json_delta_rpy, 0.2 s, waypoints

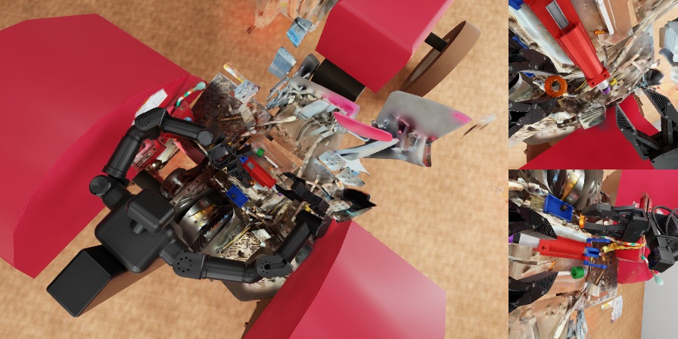R 522 -289 287, -2 76 -64, 99 8 7, 58. L 414 -182 245, -4 -71 -70, -57 -56 60, 38. Camera 324 -289 1586, 12 10 -99, 66 -76 0

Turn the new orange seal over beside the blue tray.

{"right": {"position": {"x": -8.5, "y": -8.2, "z": 1.4}, "rotation": {"roll": 5.5, "pitch": -2.5, "yaw": -1.2}, "grip": 0.55}, "left": {"position": {"x": 18.8, "y": -16.6, "z": 22.3}, "rotation": {"roll": -4.9, "pitch": 0.5, "yaw": 1.5}, "grip": 0.26}}
